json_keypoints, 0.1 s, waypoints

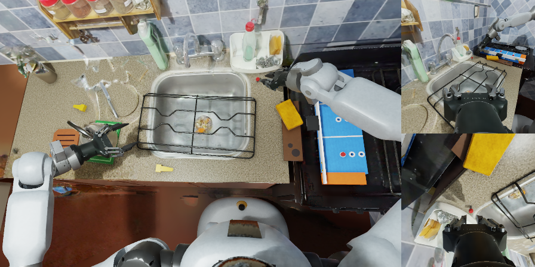R 617 -89 469, 45 44 -78, -70 71 0, 26. L 363 370 605, 51 -72 -47, -82 -57 0, 76. Camera 148 7 1363, 26 16 -95, 3 -99 -16
{"right": {"points": [563.8, -141.5, 562.1, 633.5, -104.9, 468.6, 601.1, -72.1, 468.7]}, "left": {"points": [301.5, 457.2, 660.8, 323.1, 342.8, 604.4, 401.9, 398.1, 604.7]}}

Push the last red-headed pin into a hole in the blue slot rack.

{"right": {"points": [577.6, -126.1, 529.1, 648.0, -90.3, 435.7, 615.2, -56.4, 435.9]}, "left": {"points": [300.4, 456.0, 661.2, 323.3, 342.2, 603.9, 402.0, 398.8, 604.9]}}
